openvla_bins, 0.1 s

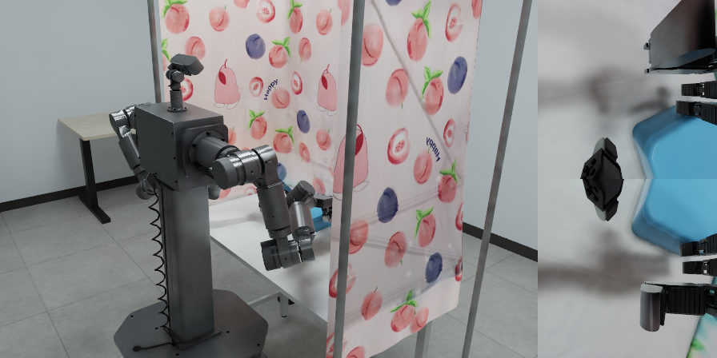R 182 172 1868, -15 90 41, -90 5 -44, 122, tips -60 -28 152, -98 -163 147, -78 -189 143, -6 -90 64. L 11 111 2058, -4 99 13, 63 -8 77, 121, tips -62 50 146, -89 182 129, -70 214 122, -11 105 32. Camera 874, 0 -94 -34

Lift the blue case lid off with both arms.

128 126 127 128 128 128 255 128 128 128 128 128 128 128 128 128 128 128 128 128 125 128 128 128 128 245 128 128 128 129 127 128 128 128 128 128 128 128
